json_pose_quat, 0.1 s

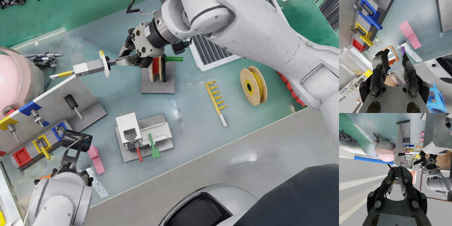R 520 -94 271, 32 64 -70, -93 33 -13, 7. L 417 177 87, 36 0 -93, -74 -61 -28, 33. Camera 224 2 891, 20 -16 -97, -62 -78 0
{"right": {"position": [0.520, -0.094, 0.271], "rotation": [0.347, -0.552, 0.739, 0.172], "gripper": 0.007}, "left": {"position": [0.417, 0.177, 0.087], "rotation": [0.078, -0.883, 0.432, -0.164], "gripper": 0.033}}

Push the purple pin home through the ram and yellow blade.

{"right": {"gripper": 0.000}, "left": {"position": [0.414, 0.180, 0.060], "rotation": [0.032, -0.930, 0.361, -0.064], "gripper": 0.034}}
